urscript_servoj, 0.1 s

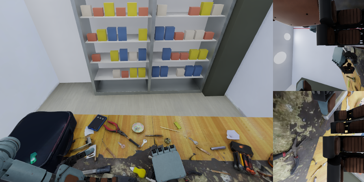R joints 111 -91 -9 88 103 91 72, 341 -107 45, 25 -21 -94, -92 25 -30, 8, tips -70 -81 100, -71 -105 108, -44 -102 97, -14 -81 61, 5 -92 52. L joints -122 -37 -38 123 -84 -61 33, 249 131 190, 22 -76 61, -40 -64 -65, 147, tips -82 47 121, -117 209 88, -92 222 82, -12 82 61, 8 92 53. Torso joints 138. Base. Camera 56 2 666, 79 0 -61, -1 -100 0
servoj([1.9400, -1.5895, -0.1593, 1.5279, 1.7974, 1.5882, 1.2557]) # right
rq_move(240) # right
set_thumb([-0.070, -0.081, 0.100]) # right
set_index([-0.071, -0.105, 0.108]) # right
set_middle([-0.044, -0.102, 0.097]) # right
set_ring([-0.014, -0.081, 0.061]) # right
set_little([0.005, -0.092, 0.052]) # right
servoj([-2.1301, -0.6511, -0.6546, 2.1466, -1.4720, -1.0652, 0.5831]) # left
rq_move(1) # left
set_thumb([-0.082, 0.047, 0.121]) # left
set_index([-0.117, 0.209, 0.088]) # left
set_middle([-0.092, 0.222, 0.082]) # left
set_ring([-0.012, 0.082, 0.061]) # left
set_little([0.008, 0.092, 0.053]) # left
set_torso([0.138])
set_base([0.000, 0.000, 0.0000])

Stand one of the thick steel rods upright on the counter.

servoj([1.9755, -1.5263, -0.1066, 1.6912, 1.9309, 1.5283, 0.9942]) # right
rq_move(243) # right
set_thumb([-0.071, -0.081, 0.100]) # right
set_middle([-0.044, -0.102, 0.096]) # right
set_base([0.000, 0.000, 0.0001])
